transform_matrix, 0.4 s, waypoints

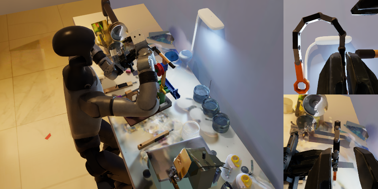R 261 100 306, 18 92 -35, 95 -7 30, 22. L 264 127 251, 76 -13 64, -9 -99 -9, 5. Camera -43 -771 1028, 22 63 -75, 94 -33 0
right matrix: -0.255 0.951 0.176 0.261 0.389 -0.066 0.919 0.100 0.885 0.302 -0.353 0.306; gripper: 0.022
left matrix: -0.649 -0.090 0.756 0.264 -0.011 -0.992 -0.127 0.127 0.761 -0.091 0.642 0.251; gripper: 0.005

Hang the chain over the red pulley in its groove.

right matrix: -0.253 0.951 0.176 0.261 0.388 -0.067 0.919 0.100 0.886 0.301 -0.352 0.306
left matrix: -0.654 -0.068 0.753 0.266 0.013 -0.997 -0.078 0.125 0.756 -0.042 0.653 0.264; gripper: 0.000
